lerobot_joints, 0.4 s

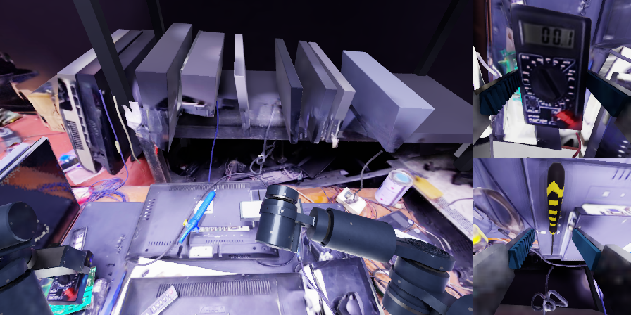R joints 148 -104 14 69 29 -91 72, 548 -82 84, 41 1 -91, -5 100 -1, 50. L joints 59 112 -95 -118 34 132 13, 374 444 100, 21 3 -98, 14 -99 0, 73. Torso joints 567. Base. Camera 151 -1 719, 73 1 -68, 0 -100 -1
{"right_j1.pos": 147.5, "right_j2.pos": -104.0, "right_j3.pos": 14.2, "right_j4.pos": 69.3, "right_j5.pos": 29.0, "right_j6.pos": -90.6, "right_j7.pos": 72.3, "right_grip.pos": 54, "left_j1.pos": 58.6, "left_j2.pos": 112.3, "left_j3.pos": -94.5, "left_j4.pos": -118.0, "left_j5.pos": 33.5, "left_j6.pos": 132.2, "left_j7.pos": 12.9, "left_grip.pos": 79, "t1.pos": 566.9, "forward.pos": 0.0, "left.pos": 0.0, "turn_left.pos": 0.0}

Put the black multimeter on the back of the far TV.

{"right_j1.pos": 148.2, "right_j2.pos": -105.7, "right_j3.pos": 18.4, "right_j4.pos": 70.3, "right_j5.pos": 27.6, "right_j6.pos": -95.0, "right_j7.pos": 70.3, "right_grip.pos": 69, "left_j1.pos": 58.6, "left_j2.pos": 112.3, "left_j3.pos": -94.5, "left_j4.pos": -118.0, "left_j5.pos": 33.5, "left_j6.pos": 132.2, "left_j7.pos": 12.9, "left_grip.pos": 68, "t1.pos": 566.9, "forward.pos": 0.0, "left.pos": -0.1, "turn_left.pos": 0.0}
